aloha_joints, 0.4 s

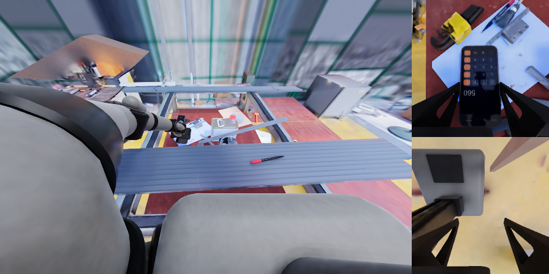R joints 56 35 -7 -92 19 23 9, -5 -213 -315, 6 0 -100, 1 -100 0, 89. L joints -65 19 -100 -45 112 11 8, 618 213 31, 56 -4 -83, -8 -100 -1, 78. Torso joints 709. Base. Camera 64 62 585, 70 -1 -72, 0 -100 1
[-1.134, 0.336, -1.745, -0.783, 1.947, 0.200, 0.146, 0.87, 0.974, 0.603, -0.129, -1.609, 0.324, 0.409, 0.150, 0.99, 0.709, 0.000, 0.000, 0.000]

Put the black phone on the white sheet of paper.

[-1.122, 0.304, -1.784, -0.738, 1.970, 0.187, 0.127, 0.42, 0.974, 0.603, -0.129, -1.609, 0.324, 0.409, 0.150, 0.99, 0.709, 0.000, 0.000, 0.000]
